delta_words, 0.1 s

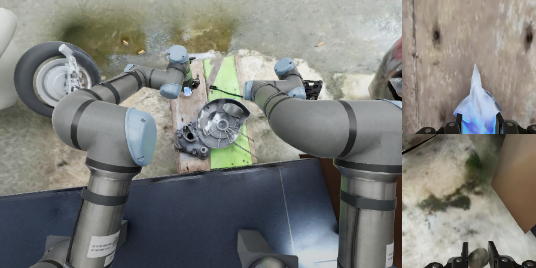R 484 987 254, 62 70 -36, -42 -9 -90, 26. L -105 1030 361, 2 99 -11, 99 -1 15, 36. Camera 1192, -4 99 13, 100 4 0

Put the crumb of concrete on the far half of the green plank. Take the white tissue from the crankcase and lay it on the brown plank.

R left 118 up 23 away 62 tipaway 2 ccw 14 tipleft 14 close 26 L right 0 open 26
